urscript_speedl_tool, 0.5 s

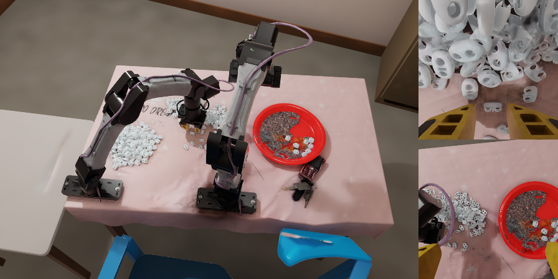R 134 846 732, 7 88 47, 99 0 -13, 94. L -65 1142 745, -3 100 -9, 96 1 -28, 27. Camera 1162, 0 85 52, 100 0 0

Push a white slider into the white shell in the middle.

speedl(in_tool([0.000, 0.000, 0.000, 0.00, 0.00, 0.00]), a=5) # right
rq_move(0) # right
speedl(in_tool([0.001, 0.000, 0.000, 0.00, 0.00, 0.00]), a=5) # left
rq_move(185) # left
